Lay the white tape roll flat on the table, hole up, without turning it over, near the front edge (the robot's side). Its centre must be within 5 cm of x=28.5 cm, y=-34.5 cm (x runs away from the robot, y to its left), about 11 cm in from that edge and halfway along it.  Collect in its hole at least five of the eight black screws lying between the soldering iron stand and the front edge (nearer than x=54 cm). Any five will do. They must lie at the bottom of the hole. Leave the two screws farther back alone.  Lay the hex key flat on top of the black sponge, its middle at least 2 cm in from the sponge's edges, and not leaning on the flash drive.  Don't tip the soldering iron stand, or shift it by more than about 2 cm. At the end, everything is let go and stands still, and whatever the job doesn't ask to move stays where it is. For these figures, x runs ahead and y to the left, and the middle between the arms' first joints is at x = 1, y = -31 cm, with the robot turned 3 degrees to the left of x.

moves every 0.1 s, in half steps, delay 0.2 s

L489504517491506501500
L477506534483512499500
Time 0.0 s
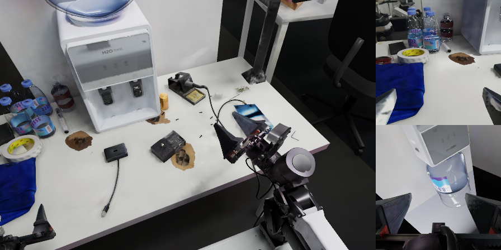C549 R522614355432471567441467426088 L401646310474523594597502526088

L463496563478522502491
L452486584475530507491
L443492596471534507488
L443498596466536508492
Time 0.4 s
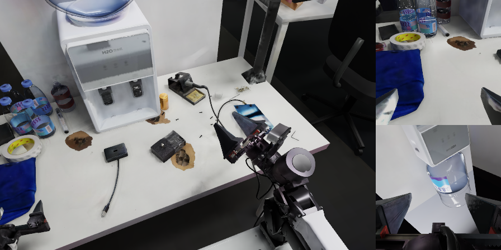C549 R522614355432471567441467426088 L395650319485542590599502516080

L445508592464536504489
L448518585460536503493
L449522581456536501490
L448520578455534499493
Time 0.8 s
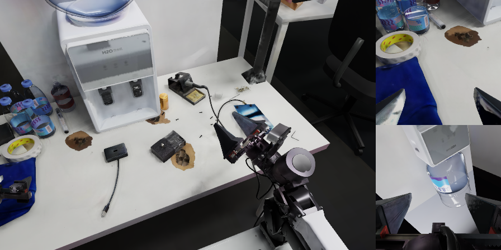C549 R522614355432471567441467426088 L381651340504564577599505491065

L452522575455534499489
L453524572453534498493
L461526564457532500491
L466528555460528498494
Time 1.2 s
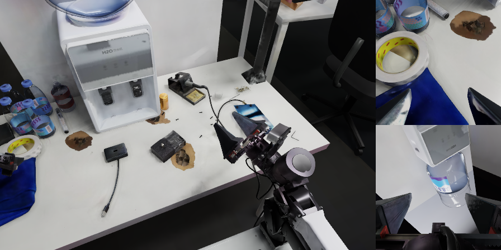C549 R522614355432471567441467426088 L371654356516580558596501473054

L481534540468522498495
L495538528476516496500
L505534515486508497500
L510526508494504498500
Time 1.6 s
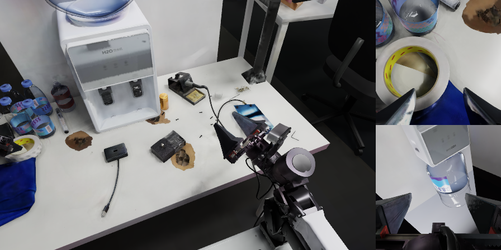C549 R522614355432471567441467426088 L365661367523589539591494460047

L506510502
hold
hold
hold
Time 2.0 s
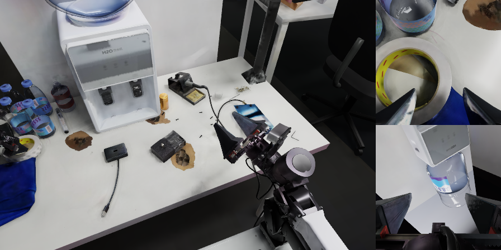C549 R522614355432471567441467426088 L366664368524590536591492458047

hold
L508508501497500501500
L514520503496502505500
L518530509498500506500
L516532513498500506500
L509524515
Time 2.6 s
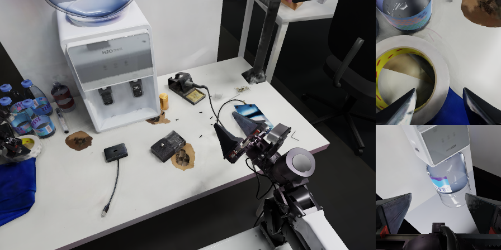C549 R522614355432471567441467426088 L369668369524591533590492457047

L503520514501498503495
L502522510500498500495
L503518508
L503516508
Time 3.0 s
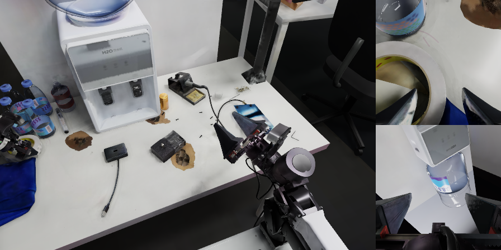C549 R522614355432471567441467426088 L370673371522592533590494457043

L501510507
L501512507
L501512507
L501510507
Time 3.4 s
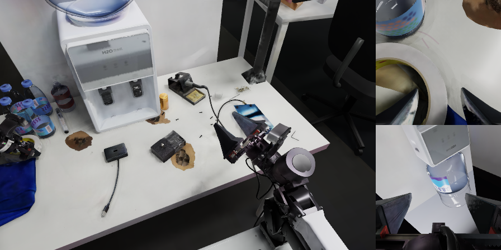C549 R522614355432471567441467426088 L371675371522592533590494457043

L501508503500498500460
L499504502500498500460
L499500502500500500472
L502500501500500500481
